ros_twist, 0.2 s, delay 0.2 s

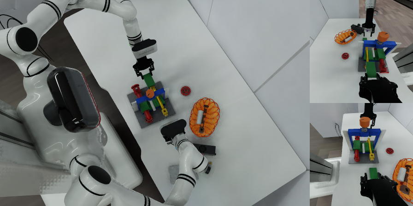R 313 -140 64, 5 50 -87, 100 -10 0, 44. L 341 129 85, -5 -50 -86, -100 10 0, 36. Camera 144 -314 1347, 13 24 -96, 87 -49 -1

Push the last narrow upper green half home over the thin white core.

right_twist: {linear: {x: 0.018, y: -0.036, z: -0.014}, angular: {x: 0.00, y: 0.00, z: 0.00}}
right_gripper: {position: 0.044}
left_twist: {linear: {x: -0.002, y: -0.034, z: 0.001}, angular: {x: 0.00, y: 0.00, z: 0.00}}
left_gripper: {position: 0.000}
